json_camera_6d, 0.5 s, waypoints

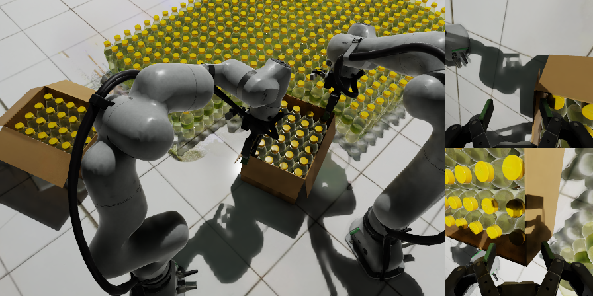R 406 -128 1312, -21 84 50, 41 -39 82, 80. L 88 33 1162, -24 83 51, 40 -39 83, 79. Camera 1191, 2 -57 -82
{"right": {"position": [0.406, -0.128, 1.312], "rotation": [-0.888, -0.380, 0.260, 0.409, -0.392, 0.824], "gripper": 0.080}, "left": {"position": [0.088, 0.033, 1.162], "rotation": [-0.883, -0.405, 0.240, 0.404, -0.390, 0.827], "gripper": 0.079}}

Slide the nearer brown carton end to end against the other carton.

{"right": {"position": [0.401, -0.116, 1.316], "rotation": [-0.886, -0.390, 0.251, 0.412, -0.410, 0.814], "gripper": 0.080}, "left": {"position": [0.084, 0.042, 1.173], "rotation": [-0.884, -0.393, 0.251, 0.412, -0.403, 0.817], "gripper": 0.080}}
